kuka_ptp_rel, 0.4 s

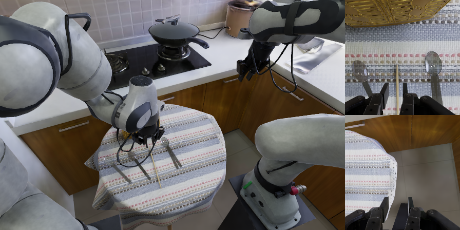R joints -9 -43 -6 -157 3 122 -14, 349 -398 304, 15 8 -99, 1 -100 -8, 35. L joints -46 6 1 -151 1 158 -47, 306 37 75, 3 -1 -100, 1 -100 1, 25. Camera -197 92 791, 65 -21 -73, -30 -95 0

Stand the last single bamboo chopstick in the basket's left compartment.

R: GRIP(34.6)
L: PTP_REL {A1 -0.10, A2 0.35, A3 0.08, A4 -0.09, A5 -0.01, A6 0.42, A7 -0.02}
L: GRIP(25.6)
